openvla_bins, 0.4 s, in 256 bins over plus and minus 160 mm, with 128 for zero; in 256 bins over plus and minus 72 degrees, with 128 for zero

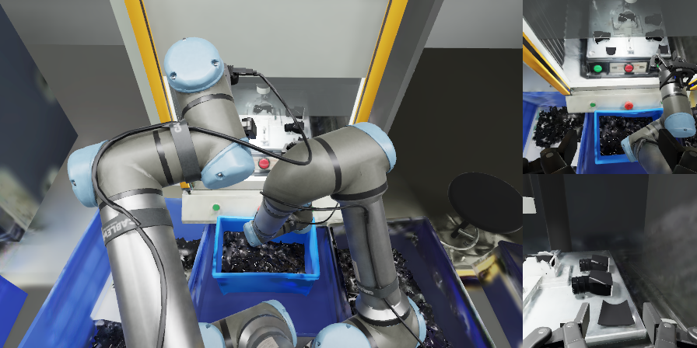R 151 -113 1145, 16 -60 78, 99 13 -10, 62. L -84 -77 717, 3 20 98, 100 2 -3, 87. Camera 844, 1 -64 -77

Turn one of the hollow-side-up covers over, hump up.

130 127 150 128 127 127 180 128 128 128 128 128 128 253
